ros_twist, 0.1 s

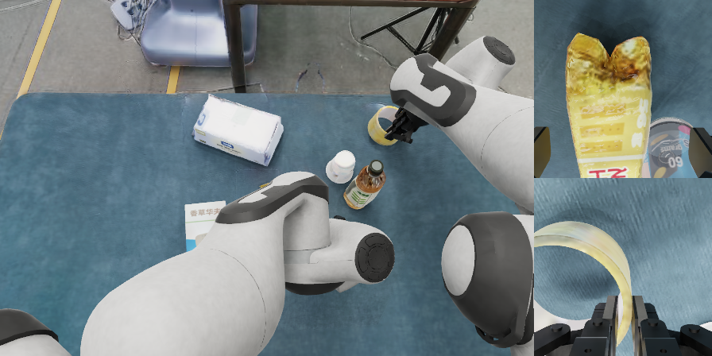R 674 -353 82, 6 25 -97, -96 27 1, 9. L 419 -110 80, 34 18 -92, -44 90 1, 85. Camera 224 -14 883, 39 -1 -92, -4 -100 0

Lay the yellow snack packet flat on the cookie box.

right_twist: {linear: {x: 0.000, y: 0.000, z: 0.000}, angular: {x: 0.00, y: 0.00, z: 0.00}}
right_gripper: {position: 0.000}
left_twist: {linear: {x: 0.018, y: 0.009, z: -0.061}, angular: {x: 0.00, y: 0.00, z: 0.00}}
left_gripper: {position: 0.085}
